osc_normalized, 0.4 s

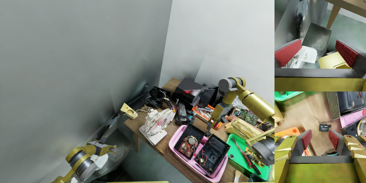R 475 -498 62, -18 6 -98, -40 91 12, 48. L 383 177 28, 45 -17 -88, -34 -94 1, 83. Base. Camera 62 0 857, 68 -1 -73, -2 -100 0

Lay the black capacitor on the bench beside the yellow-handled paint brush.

[-0.087, 0.069, -0.123, -0.005, -0.004, -0.147, -0.19, 0.000, 0.000, 0.000, 0.000, 0.000, 0.000, -1.00, 0.000, 0.000, 0.002]
